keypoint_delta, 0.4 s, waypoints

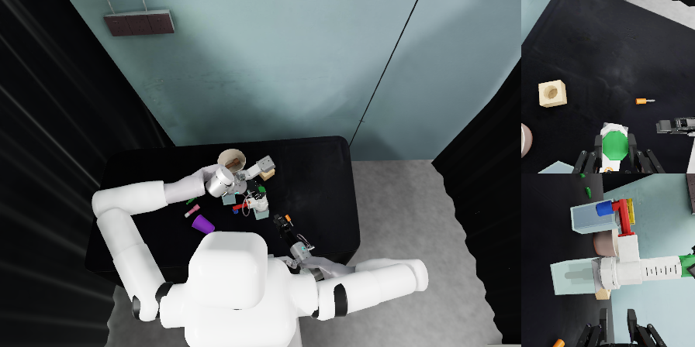R 73 1170 439, -47 20 86, 3 -97 24, 24. L 6 1058 515, 50 82 28, 48 1 -88, 32. Camera 1296, 1 87 49, 100 -1 0

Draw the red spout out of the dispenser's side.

R401508512493467509488455490 L500500500485499528515500473
